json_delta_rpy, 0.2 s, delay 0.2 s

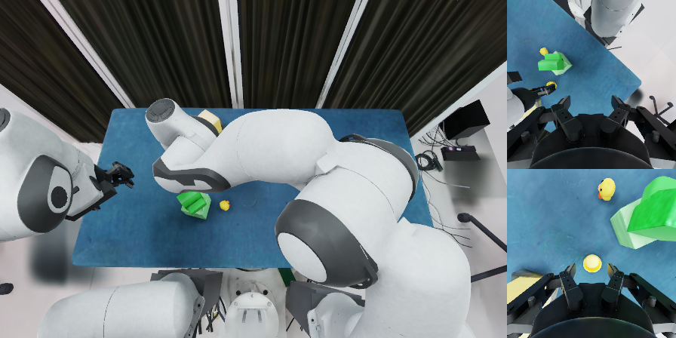R 409 259 60, -1 -1 -100, -85 53 0, 66. L 240 389 246, 0 0 -100, -70 71 0, 85. Camera 114 21 851, 37 4 -93, 12 -99 0

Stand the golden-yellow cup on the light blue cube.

{"right": {"position": {"x": 0.4, "y": 0.0, "z": -6.1}, "grip": 0.78}, "left": {"grip": 0.99}}
